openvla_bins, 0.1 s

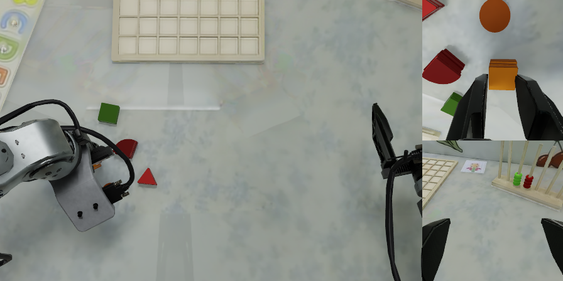R 244 -41 585, -16 -89 43, 99 -17 3, 82. L -171 28 664, 2 12 99, -90 44 -4, 24. Camera 686, 0 -13 -99

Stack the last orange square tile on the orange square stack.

128 128 128 128 128 128 255 128 128 128 128 128 128 39
